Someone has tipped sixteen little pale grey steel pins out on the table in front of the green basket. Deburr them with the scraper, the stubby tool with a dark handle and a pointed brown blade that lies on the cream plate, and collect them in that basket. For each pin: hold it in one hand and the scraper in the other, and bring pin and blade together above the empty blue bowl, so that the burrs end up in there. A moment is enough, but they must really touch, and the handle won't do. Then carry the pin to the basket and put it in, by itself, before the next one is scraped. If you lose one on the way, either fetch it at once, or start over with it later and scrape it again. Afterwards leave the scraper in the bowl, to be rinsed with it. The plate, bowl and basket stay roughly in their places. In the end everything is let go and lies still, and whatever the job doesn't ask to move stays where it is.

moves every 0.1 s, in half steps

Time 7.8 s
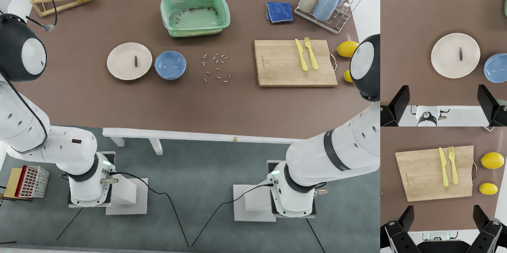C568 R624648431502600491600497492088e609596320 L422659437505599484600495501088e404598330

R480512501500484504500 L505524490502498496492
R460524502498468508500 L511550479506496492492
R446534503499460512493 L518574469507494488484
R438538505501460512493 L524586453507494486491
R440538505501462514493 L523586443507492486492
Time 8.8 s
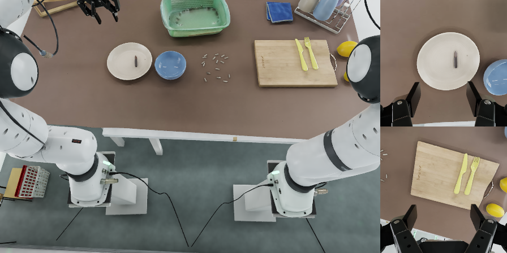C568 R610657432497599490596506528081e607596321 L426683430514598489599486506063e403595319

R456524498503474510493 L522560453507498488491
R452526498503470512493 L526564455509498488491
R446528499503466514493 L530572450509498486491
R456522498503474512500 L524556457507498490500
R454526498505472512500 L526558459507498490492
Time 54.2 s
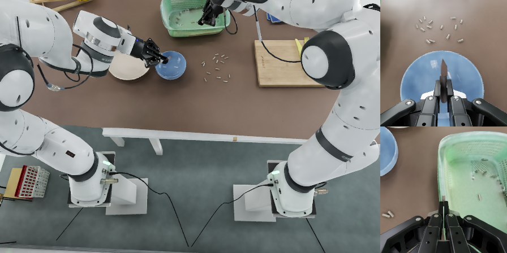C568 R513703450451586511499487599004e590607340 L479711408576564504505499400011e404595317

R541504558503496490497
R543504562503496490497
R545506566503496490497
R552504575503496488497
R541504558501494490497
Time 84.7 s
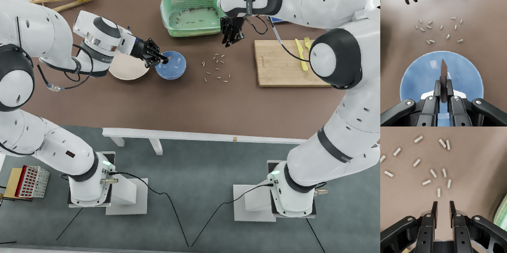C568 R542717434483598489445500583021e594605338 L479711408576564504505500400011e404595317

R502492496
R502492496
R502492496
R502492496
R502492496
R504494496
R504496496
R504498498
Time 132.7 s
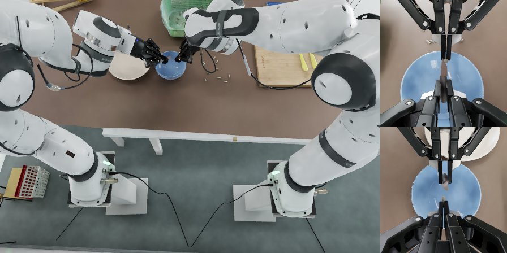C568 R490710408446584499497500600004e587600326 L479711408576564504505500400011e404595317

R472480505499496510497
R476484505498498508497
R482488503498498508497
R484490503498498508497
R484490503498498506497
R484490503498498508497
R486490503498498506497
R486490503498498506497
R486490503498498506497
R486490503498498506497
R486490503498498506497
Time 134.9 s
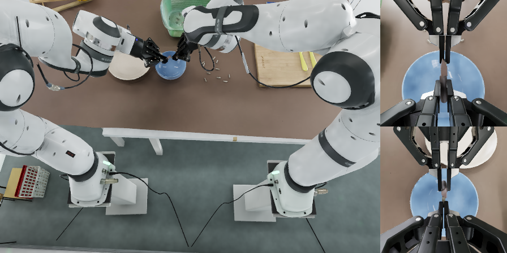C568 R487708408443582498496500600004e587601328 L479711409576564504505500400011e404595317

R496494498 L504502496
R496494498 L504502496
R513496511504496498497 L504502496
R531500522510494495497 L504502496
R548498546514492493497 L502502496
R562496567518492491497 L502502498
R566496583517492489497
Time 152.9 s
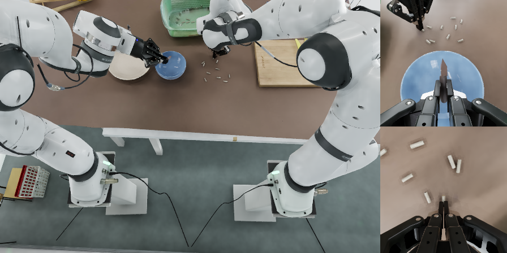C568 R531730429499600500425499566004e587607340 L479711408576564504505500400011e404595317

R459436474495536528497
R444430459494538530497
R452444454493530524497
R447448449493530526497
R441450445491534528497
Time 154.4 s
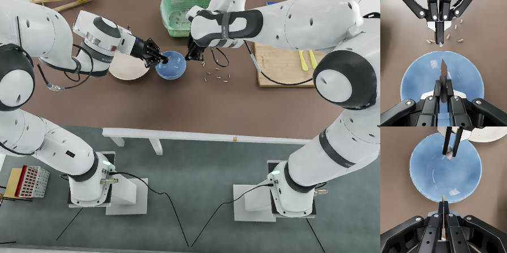C568 R499712411457590498478491597004e589600327 L479711408576564504505500400011e404595317

R443482481485526525497
R449484485483526525497
R455488490483524523497
R464492496487518519497
R468492498491512512497
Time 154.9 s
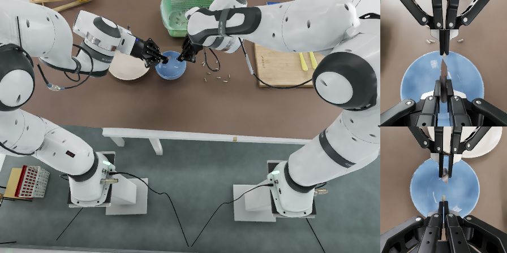C568 R492710409447585498492497600004e588600327 L479711408576564504505500400011e404595317

R470490500493508510497
R468484500495508510497
R464480500495506510497
R462476502496504508497
R466478502496502508497
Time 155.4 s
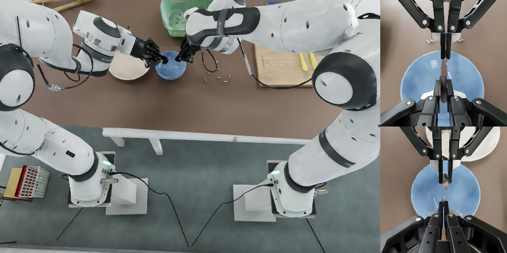C568 R490709408445584498495499600004e588600327 L479711408576564504505500400011e404595317

R470482504496502508497
R476488503496500508497
R478490503496500506497
R480490503496500506497
R480490503496500506497
R480490503496500506497
R480490503496500506497
R480490503496500506497
R482492503496500506497
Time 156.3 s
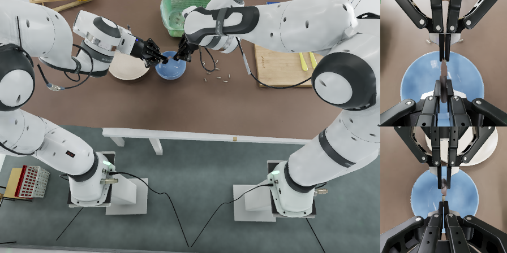C568 R488708408444583498495499600004e587600327 L479711408576564504505500400011e404595317

R486494501496500506497
R490494499
R490494499 L504498498
R492494498 L504498498
R492494498 L504498498
R492494498 L504498498
R492494498 L504498498
R492494498 L504498498
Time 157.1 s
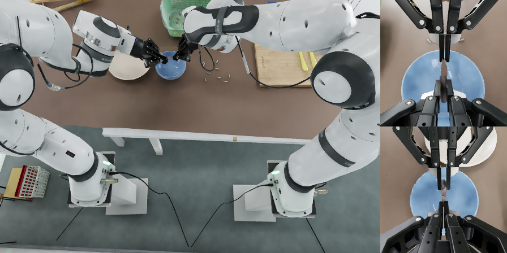C568 R488708409444583498497500600004e587601328 L479711409576564504505500400011e404595317

R492494498 L504498496
R492494498 L504498496
R492494498 L504498496
R492494498 L504498496
R492494498 L504500496
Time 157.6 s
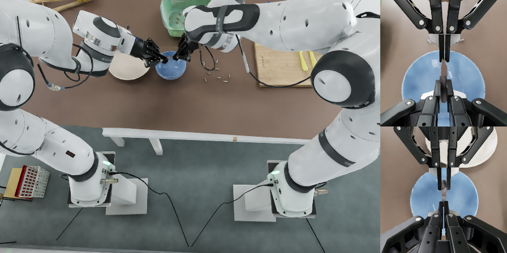C568 R488708409443582497496500600004e587601328 L479711409576564504505500400011e404595317

R492494498 L504500496
R492494498 L504500496
R510496509508496500497 L504500496
R529498523514492497497 L504500496
R541496550520490495497 L504500496
R552496573524490493497 L502502494
R548498572520492493497 L500502494
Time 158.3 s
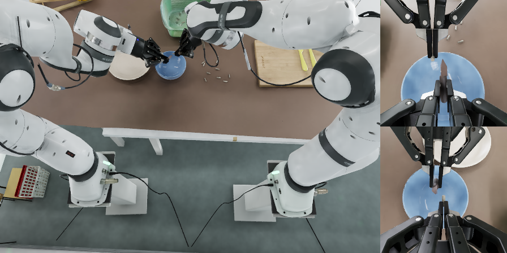C568 R490706414442582500490492599004e588601329 L480710408576564503504500400011e404595317

R546502580520492491497 L496502498
R542508586517492489497 L492502500
R541508596517490487497 L492502500
R536510574513492489497 L492502500
R534510576511492489497 L492502500
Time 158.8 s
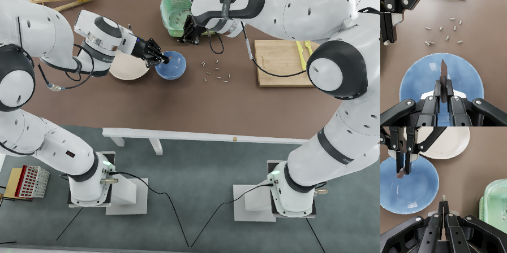C568 R494704427444582506486484598004e588603334 L480710408576564503504500400011e404595317

R536508580513492489497 L492502500
R541504592515490487497 L492502500
R536506572511492487497 L492502500
R536506574511492487497 L492502500
R536506578513490487497 L492502500
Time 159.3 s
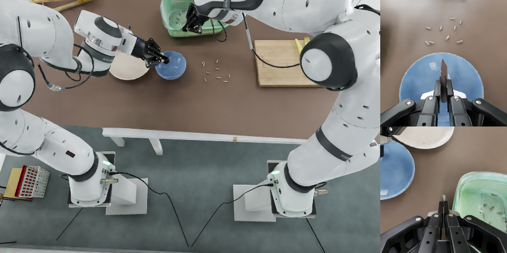C568 R497703442445583510481476595004e588607341 L480711408576564503504500400011e404595317

R539504590515490487497 L492502500
R536508570511492487497 L494500500
R536510576511492487497
R536510580513490487497
R537508592515490485497
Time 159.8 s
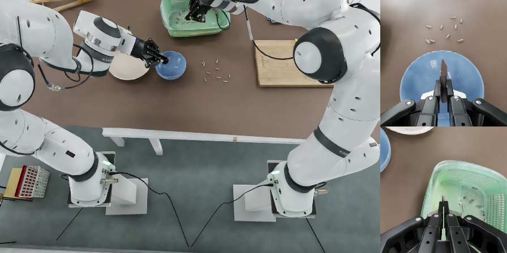C568 R500701455446583513476470592004e588612347 L479711408576565503505499400011e404595317

R532510572511492487497
R522526575511492487497
R514540577513490485497
R508552586515488485497
R496570576517488483497
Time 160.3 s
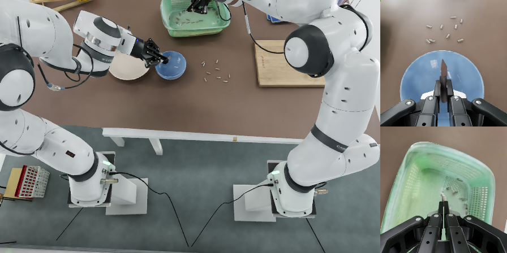C568 R502704470448584517470464588004e586620355 L479711408576565503505499400011e404595317

R483586565517488483497
R475590551517490483497
R478570539515492485497
R482560533517494485497
R487548529517494485497
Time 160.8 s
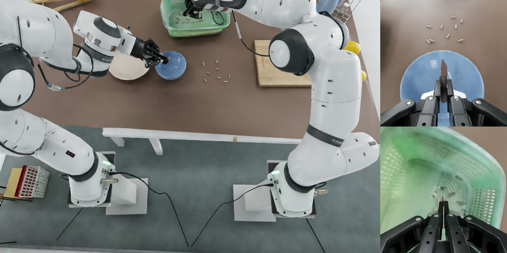C568 R496718477450585519464460584004e581632363 L479711408576565503505499400011e404595317

R493542526517492485497
R495538522517492485497
R497534520515494487497
R503526518513496487497
R503522516513496487497
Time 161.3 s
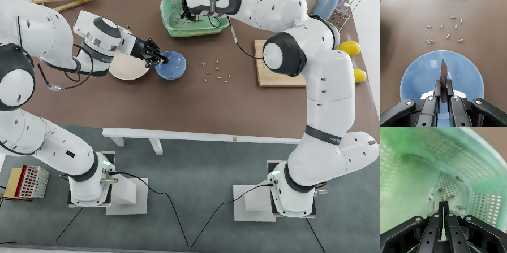C568 R493723479451585521461457581004e579637365 L479711408576565503505499400011e404595317

R505520516515494485497
R503522514517494485497
R501524514517494485497
R501526512517494485497
R505520510513494487517
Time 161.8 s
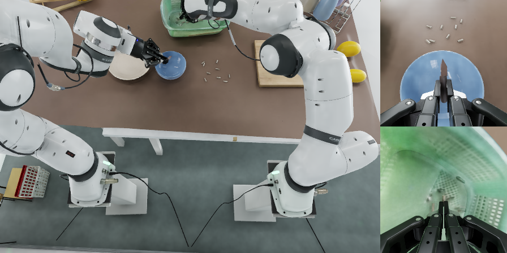C568 R492725480453585524458454578004e577638365 L479711408576564503505499400011e404595317

R507514510511496487517
R510510509509496490517
R510506509509498490506
R510508507509498490500
R510508507509498490500
R510508507509498490500
R510508505507498490500
R510508505507498490500
R510508505507498490500
R526480495505492484500
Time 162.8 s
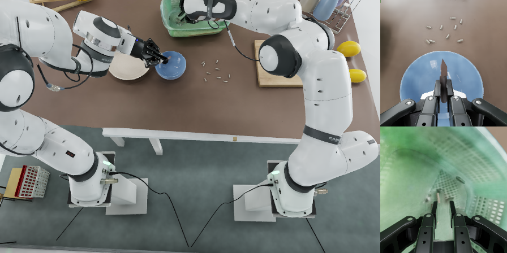C568 R492726481453585525456453576021e577638365 L479711408576564504505500400011e404595317

R541450486503484478500
R556414469497480476500
R570386458493476476500
R585378440491476476500
R594384427491476476500
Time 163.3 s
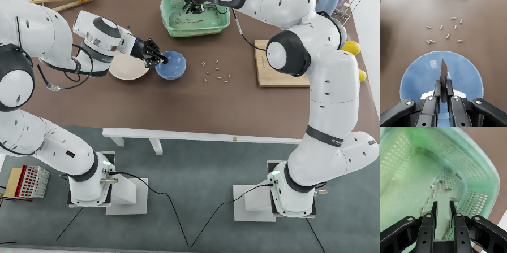C568 R499710477459589517442459571021e581631362 L479711408576564504505500400011e404595317

R594422413491478476500
R587458399491480478500
R579484396491482480500
R577500392491482480500
R578506390491482482500
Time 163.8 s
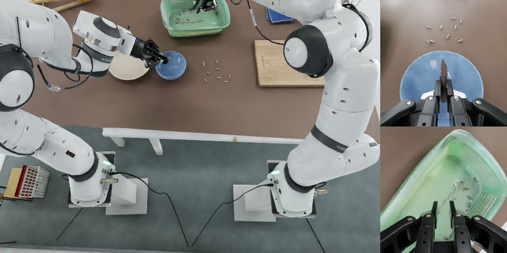C568 R510701465464593507431468565021e587618354 L479711408576564504505500400011e404595317

R578504390493482482500
R580502388493484482500
R580500386491484484500
R580500386491484484500
R580502386491484486500
